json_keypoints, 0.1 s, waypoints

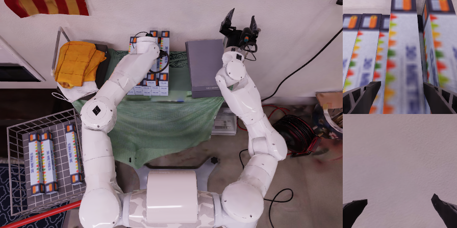R 690 -270 379, 95 -25 16, -20 -94 -29, 88. L 697 98 129, 56 0 -83, 0 -100 0, 57. Camera 18 1 1024, 38 0 -93, 0 -100 0
{"right": {"points": [575.5, -239.5, 360.1, 700.7, -219.3, 395.1, 679.6, -319.9, 363.5]}, "left": {"points": [630.0, 98.5, 228.4, 697.2, 59.7, 129.1, 697.6, 136.7, 129.1]}}

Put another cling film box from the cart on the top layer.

{"left": {"points": [630.3, 98.4, 230.6, 697.2, 59.8, 131.1, 697.6, 136.5, 131.2]}}
